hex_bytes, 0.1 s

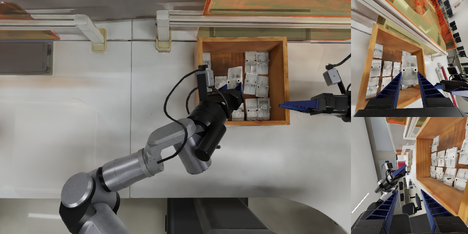R 334 714 73, -97 20 14, 20 98 -1, 63. L 188 737 132, 50 58 64, 75 -66 1, 44. Camera 952, 2 100 5, 100 -2 0

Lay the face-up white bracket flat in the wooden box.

81B8377A57A08097EF5AC8457F08678C4800889BA1
